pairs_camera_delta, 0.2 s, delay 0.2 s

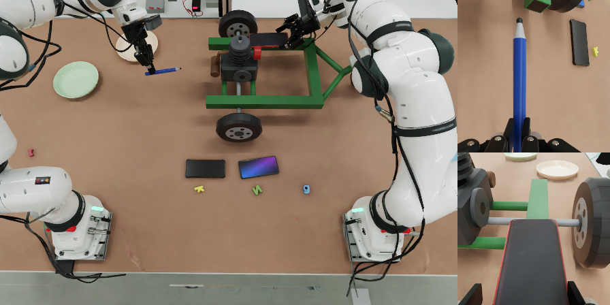R 209 -481 1160, -81 26 52, -6 -92 38, 89. L -294 -313 1038, 27 80 54, -5 57 -82, 12. Camera 1026, 0 -38 -92

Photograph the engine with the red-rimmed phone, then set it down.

R: position x=-2 y=-4 z=+9 rotation rx=-0.5 ry=+0.0 rz=+1.4 | L: position x=+0 y=+0 z=+0 rotation rx=+0.1 ry=+0.0 rz=+0.0 grip=-12
